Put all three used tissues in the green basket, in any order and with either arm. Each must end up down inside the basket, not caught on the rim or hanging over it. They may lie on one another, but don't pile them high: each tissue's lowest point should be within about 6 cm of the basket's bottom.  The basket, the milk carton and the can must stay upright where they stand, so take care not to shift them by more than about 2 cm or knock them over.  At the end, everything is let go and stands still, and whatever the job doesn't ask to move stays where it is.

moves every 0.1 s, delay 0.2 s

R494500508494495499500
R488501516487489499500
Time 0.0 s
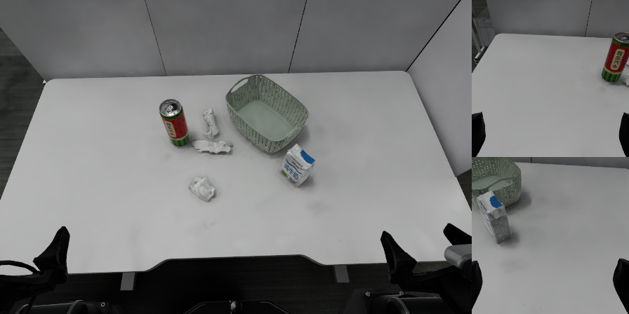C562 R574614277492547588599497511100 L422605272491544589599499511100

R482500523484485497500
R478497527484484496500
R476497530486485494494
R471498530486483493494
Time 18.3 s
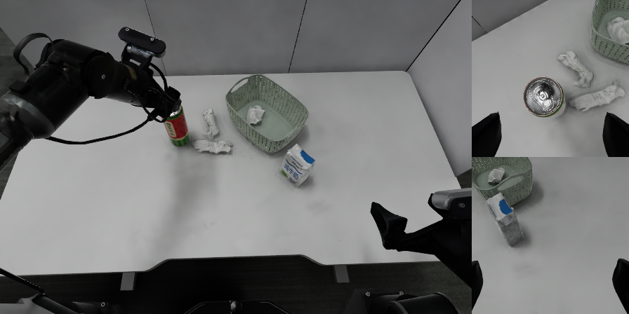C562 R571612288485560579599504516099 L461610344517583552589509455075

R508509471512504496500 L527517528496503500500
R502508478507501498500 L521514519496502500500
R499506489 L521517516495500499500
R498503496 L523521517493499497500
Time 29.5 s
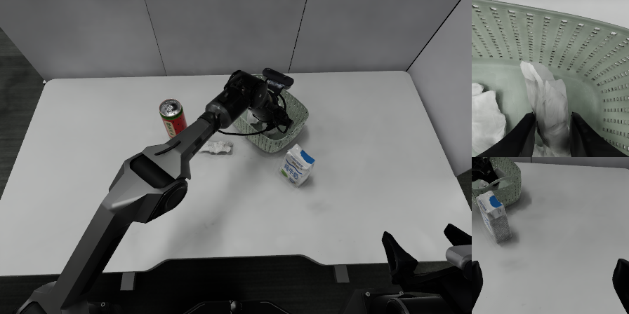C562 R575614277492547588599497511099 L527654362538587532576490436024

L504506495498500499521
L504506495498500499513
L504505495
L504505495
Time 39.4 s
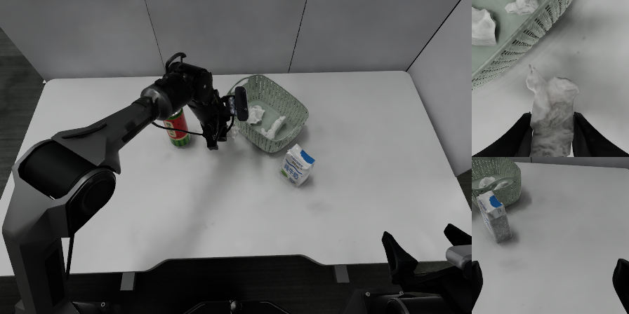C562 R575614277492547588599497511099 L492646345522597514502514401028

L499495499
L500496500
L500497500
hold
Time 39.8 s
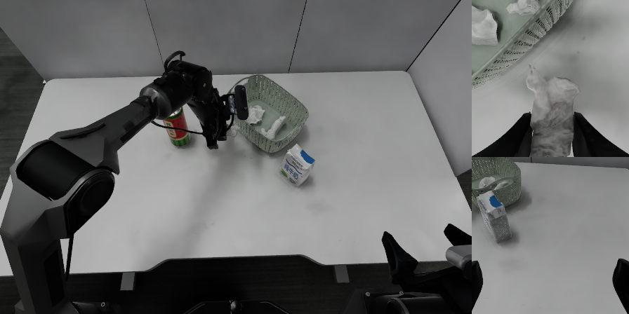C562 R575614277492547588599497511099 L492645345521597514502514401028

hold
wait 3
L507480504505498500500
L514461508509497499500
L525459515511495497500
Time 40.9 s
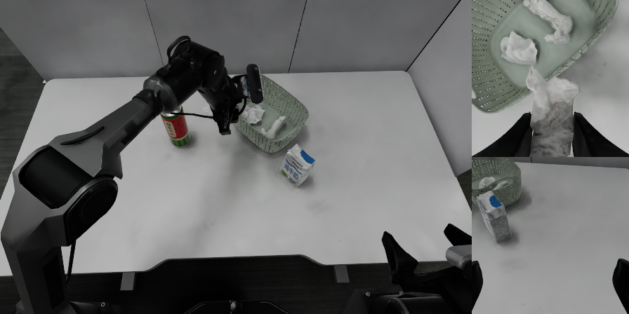C562 R575614277492547588599497511099 L500631350523593528508527404028

L530504527508493494500
L536504531510492492500
L527504524508494493500
L525511523506491492500
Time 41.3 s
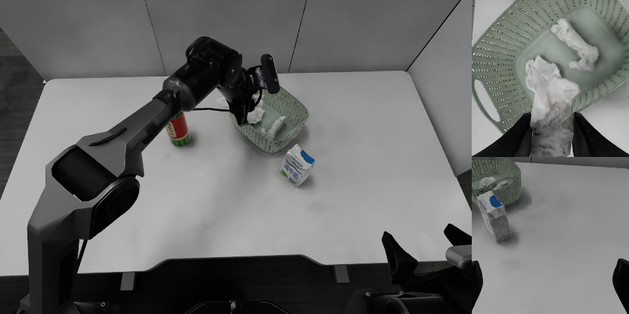C562 R575614277492547588599497511099 L508630356526589537516534407028

L526518526505488490500
L525518525504488490500
L522528521501487489500
L518534519498485489500
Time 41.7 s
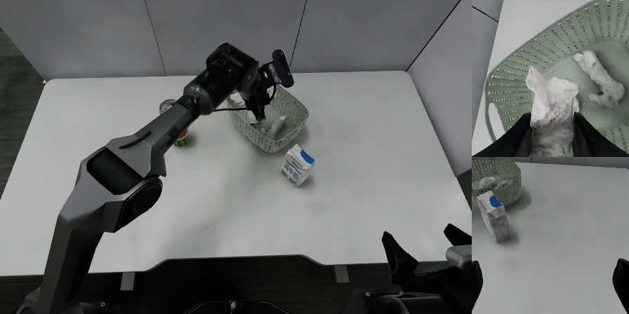C562 R575614277492547588599497511099 L516633364528584546528538412028

L513529515498487491500
L509531512497487492500
L507533510496487493500
L507532508497489493500
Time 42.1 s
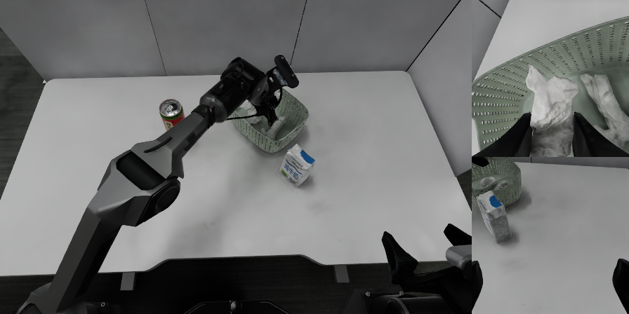C562 R575614277492547588599497511099 L521642368529583548545533417028

L506530506497491495500
L505523505498494497500
L504519504499495498500
L503513503500497498500
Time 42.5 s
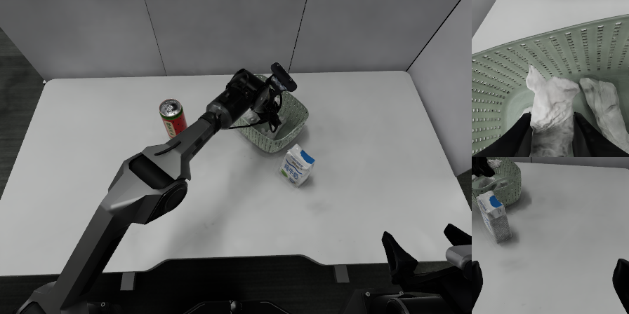C562 R575614277492547588599497511099 L522651370527583548556526422028

L501509502
L501507502
L502506501
L502505502501500500520
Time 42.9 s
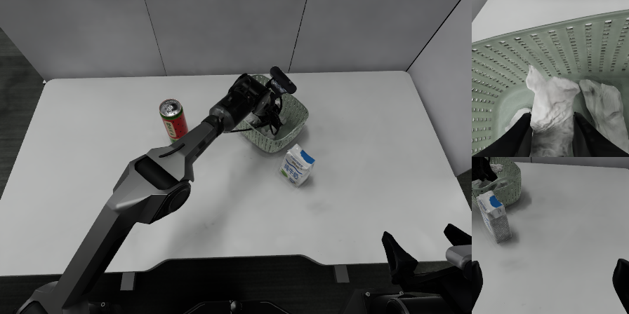C562 R575614277492547588599497511099 L522654370527584548560525424028

L502503502501500500520
L502502502501500499512
L501503501
L501503501
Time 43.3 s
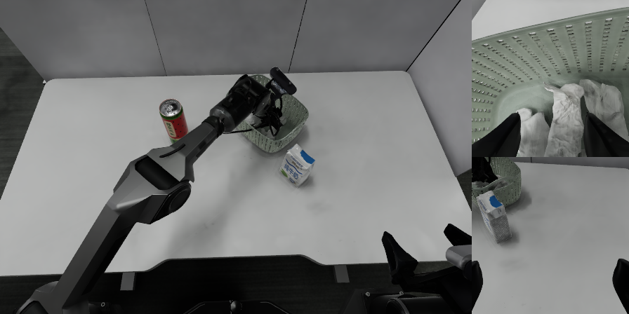C562 R575614277492547588599497511099 L523655371527584548560525424046

L500503500
L497487497500499498500
L494473494499497496500
L487452488500495494500
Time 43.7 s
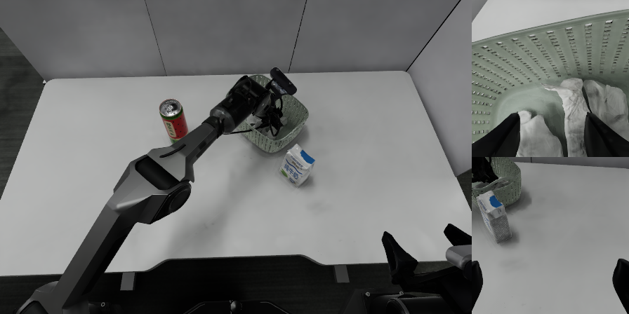C562 R575614277492547588599497511099 L523655371527583548560525424046

L483436485500494492500
L475432480501494492540
L469435477500494492540
L462444473499493493539
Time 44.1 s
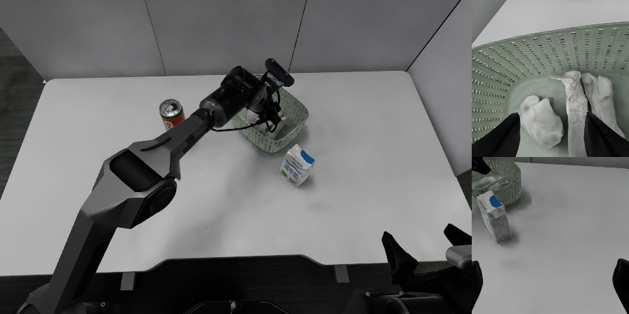C562 R575614277492547588599497511099 L519642366528582549564522426053

L457450472499493494520
L469468481499494496508
L483483492500496497500
L493495499
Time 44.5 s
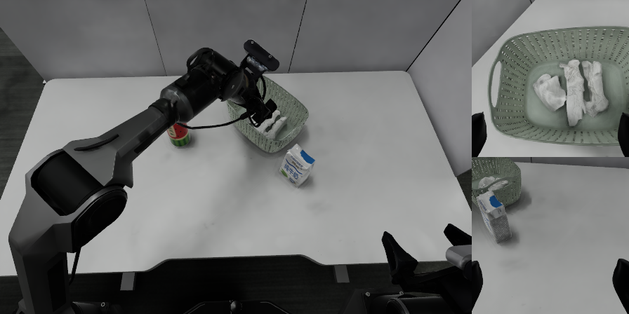C562 R575614277492547588599497511099 L508624357530581551569518430098

L496499500
L497498500
L497496501
L497497501
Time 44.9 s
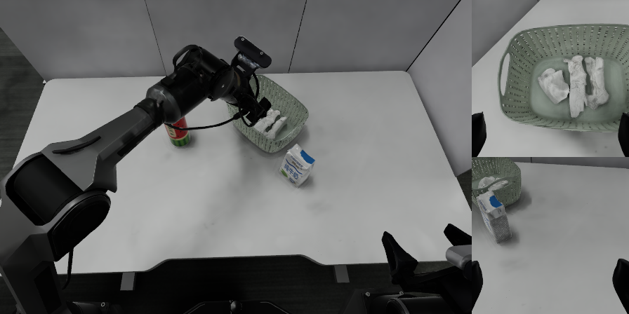C562 R575614277492547588599497511099 L506622356530580552571517432099

L498498501
hold
hold
hold
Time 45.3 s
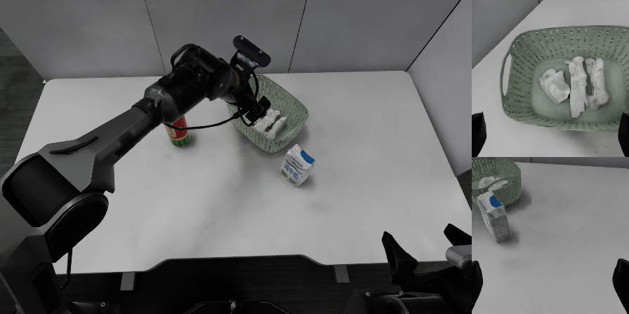C562 R575614277492547588599497511099 L506621356530580552571517432099

hold
hold
hold
hold
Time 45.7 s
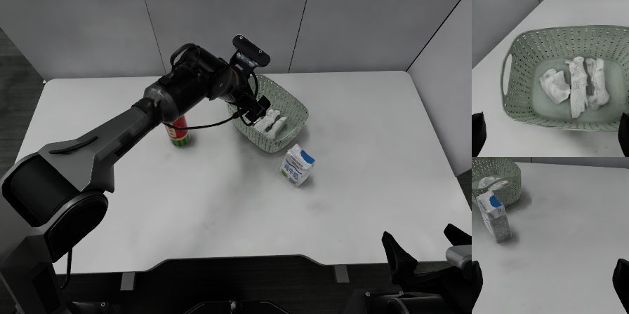C562 R575614277492547588599497511099 L505621356530580552572517432099

hold
hold
hold
hold
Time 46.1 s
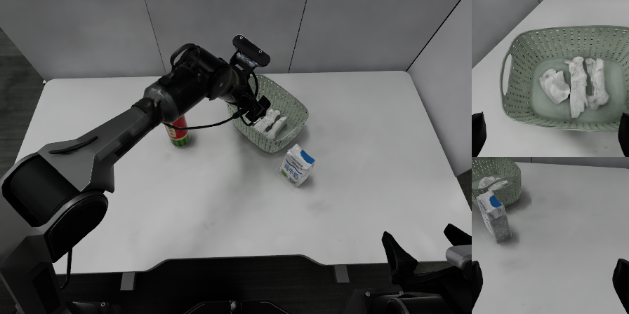C562 R575614277492547588599497511099 L505621356530580552572517432099

hold
hold
hold
hold
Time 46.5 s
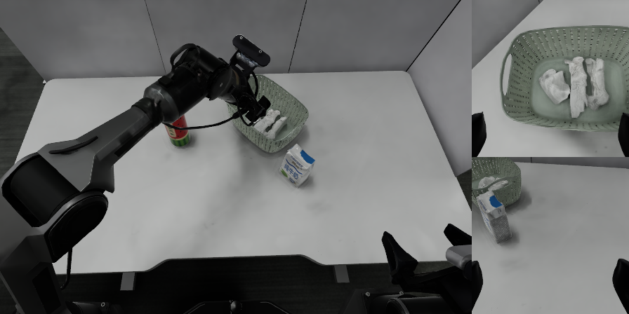C562 R575614277492547588599497511099 L505621356530580552572517432099

done
